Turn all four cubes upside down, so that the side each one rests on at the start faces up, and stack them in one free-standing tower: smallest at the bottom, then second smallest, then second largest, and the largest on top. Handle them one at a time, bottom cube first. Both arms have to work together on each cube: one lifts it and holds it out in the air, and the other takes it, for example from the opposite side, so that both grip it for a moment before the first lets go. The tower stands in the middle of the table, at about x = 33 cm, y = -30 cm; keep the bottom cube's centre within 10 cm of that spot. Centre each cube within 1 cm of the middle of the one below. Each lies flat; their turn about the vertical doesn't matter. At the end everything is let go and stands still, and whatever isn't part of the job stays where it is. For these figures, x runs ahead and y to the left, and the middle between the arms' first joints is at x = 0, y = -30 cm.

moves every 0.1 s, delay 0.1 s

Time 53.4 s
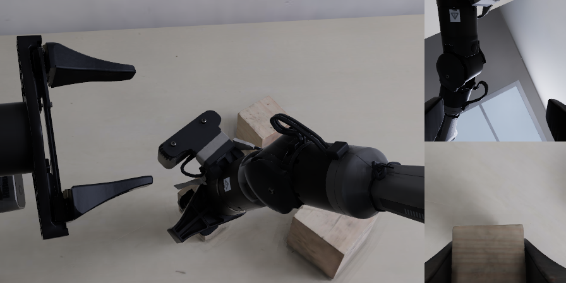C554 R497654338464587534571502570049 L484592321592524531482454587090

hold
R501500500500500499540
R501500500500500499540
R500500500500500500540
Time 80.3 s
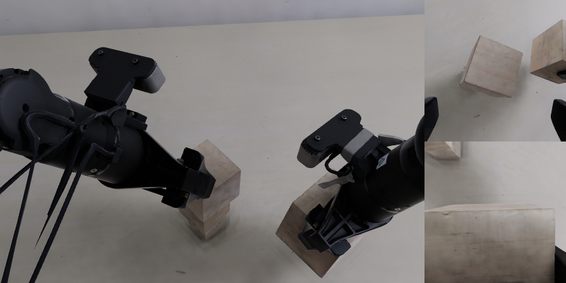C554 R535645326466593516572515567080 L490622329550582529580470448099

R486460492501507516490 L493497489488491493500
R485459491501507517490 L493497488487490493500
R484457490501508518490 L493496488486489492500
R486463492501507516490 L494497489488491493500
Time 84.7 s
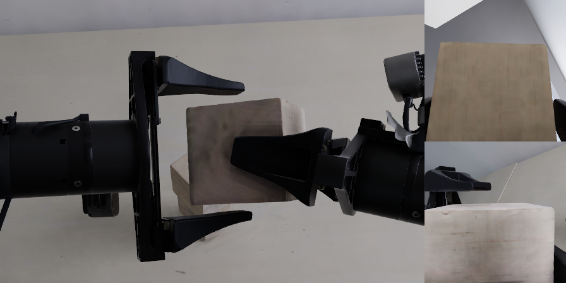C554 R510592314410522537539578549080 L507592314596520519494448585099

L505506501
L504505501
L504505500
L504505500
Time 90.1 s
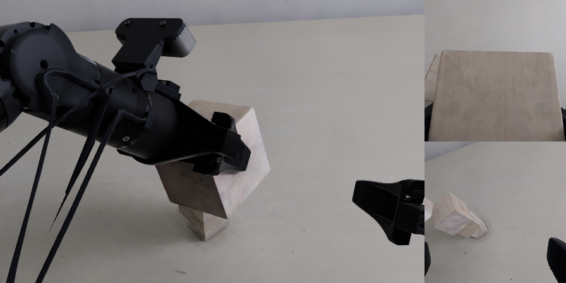C554 R546614317449557565584548524100 L501612328557578524576460448078

L499494523524512510490
L500494523524512510490
L501493523524512510490
L501495520521510508490
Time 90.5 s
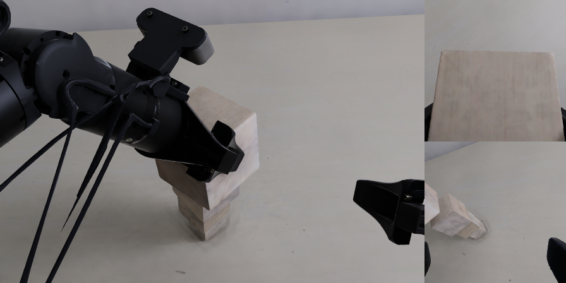C554 R547614318450557565585548524100 L500614333551580532571482432078

L501497518518507506490
L502500514513504502490
L501503509509502501490
L501501507506501500490
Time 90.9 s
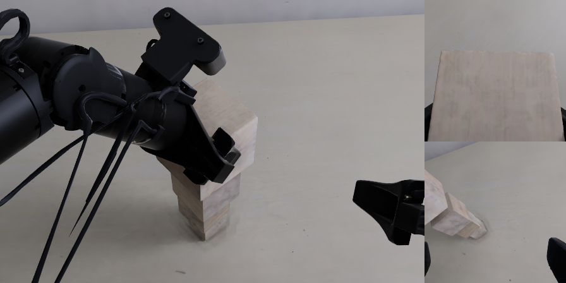C554 R546614318449557565585548524100 L499617336548580538565497424078

L502499506505500499490
L502498506506500498490
L502497506506500498490
L503496506505500498490
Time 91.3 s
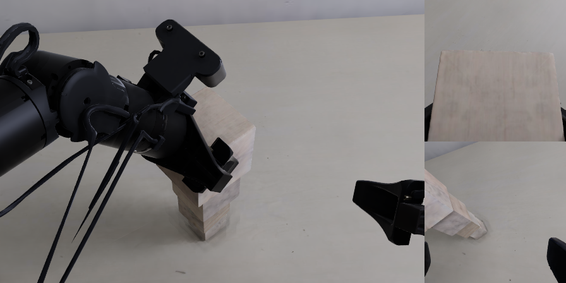C554 R546614318449557565585548524100 L499621337547580538565498424078

L503495506505499497490
L503494506505499497490
L503494505505499498490
L502494504504500498490
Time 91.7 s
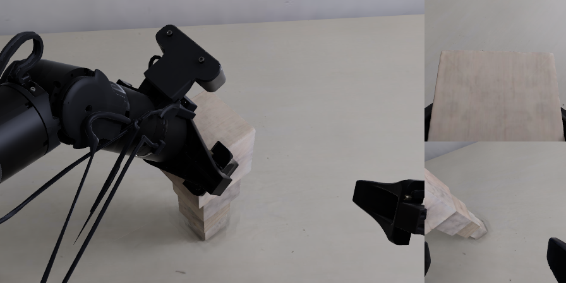C554 R546614318449557565585548524100 L499622337547579539565499424078

L502493504504500498490
L502493504504500499490
L501493504503499499490
L501493504503499498490
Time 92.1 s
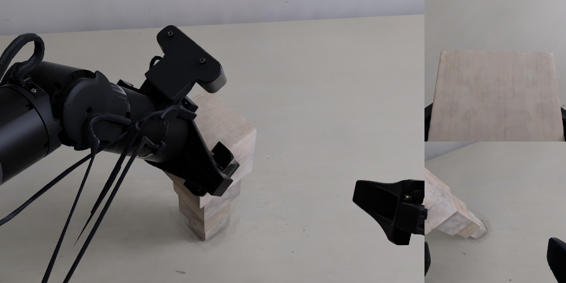C554 R546614318449557565585548524100 L500622337547579539565499424078

L501493504503500499490
L501494503503500499490
L501494502
L500495502
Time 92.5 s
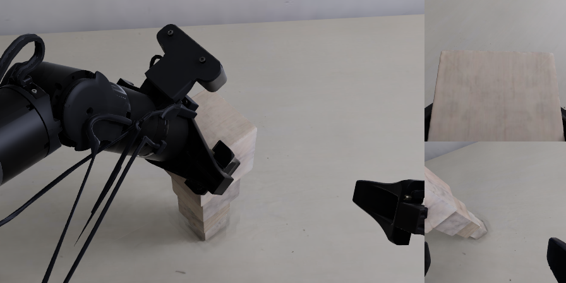C554 R546614318449557565585548524100 L500622338548578540565500424078

L500496501
L500496501
L500497501
L500497501
L500498501
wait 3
L500500500
L499502500
L499504500
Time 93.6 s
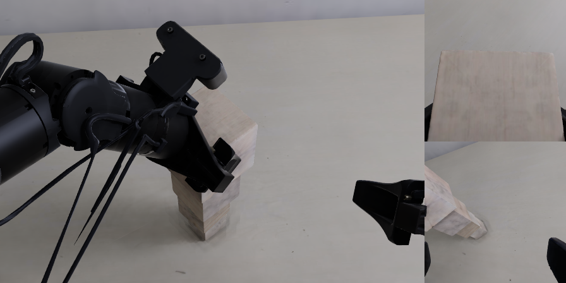C554 R546614318449557565585548524100 L500621338548577541565500424078

L499507500
L499508499
L499507498
L499507498
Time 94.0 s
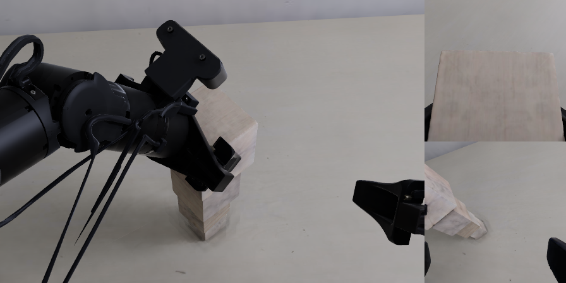C554 R546614318449557565585548524100 L500621339548577542565502424078

L499506498
L499506498
L499506497
L499505498
L500504499
L500502500
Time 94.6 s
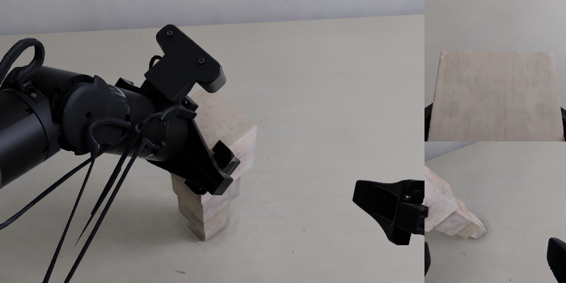C554 R546614318449557565585548524100 L500622338548577542565501424078

hold
hold
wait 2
L500501500500499500522
L500501500500499500522
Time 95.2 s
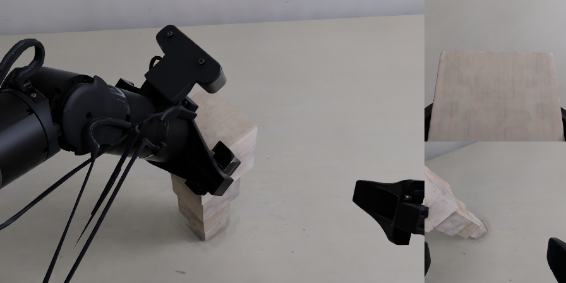C554 R546614318449557565585548524100 L500622338548577542565501424080

L499501500500499500518
L498502497
L496500495
L494497494
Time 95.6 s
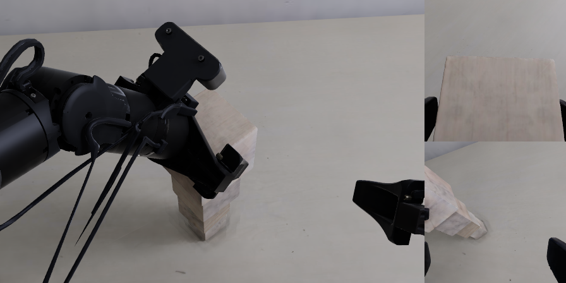C554 R546614318449557565585548524100 L500621339549576543566501425099

L488490489
L483483484
L477477481
L473473481
